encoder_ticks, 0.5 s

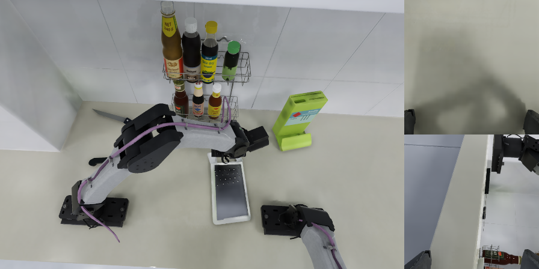R joints 171 148 64 -75 71 68, -180 -121 2, 44 89 -11, 0 12 99, 58. L joints -68 136 100 -44 -27 -69, 252 -105 14, 48 3 -88, 7 -100 0, 70. Camera -110 -12 716, 51 0 -86, 4 -100 3
3999,3734,2772,1194,2858,2818,58,1279,3595,3183,1544,1743,1258,70

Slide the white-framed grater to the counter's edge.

3999,3734,2772,1194,2858,2818,57,1195,3568,3184,1447,1911,1240,70
